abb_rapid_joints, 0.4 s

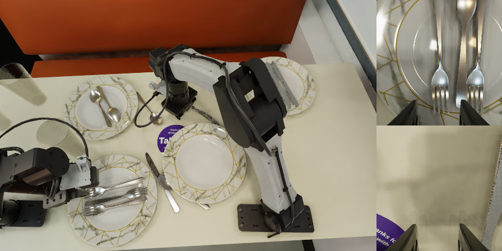R joints 39 129 100 -64 0 -13, 323 -104 23, -3 -3 -100, 80 -61 -1, 36. L joints -74 64 41 -47 0 1, 63 141 91, 9 -33 -94, -97 -26 0, 37. Camera -47 -145 688, 44 2 -90, 2 -100 -2
T_ROB_R: MoveAbsJ [39.4,128.5,99.9,-63.9,0.1,-13.2], vmax, fine, tool0;
T_ROB_R: g_MoveTo 36.1;
T_ROB_L: MoveAbsJ [-74.4,64.0,40.9,-46.6,-0.1,0.5], vmax, fine, tool0;
T_ROB_L: g_MoveTo 37.4;

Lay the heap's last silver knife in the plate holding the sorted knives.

T_ROB_R: MoveAbsJ [33.9,128.4,101.8,-63.8,0.0,-18.9], vmax, fine, tool0;
T_ROB_R: g_MoveTo 36.6;
T_ROB_L: g_MoveTo 37.0;
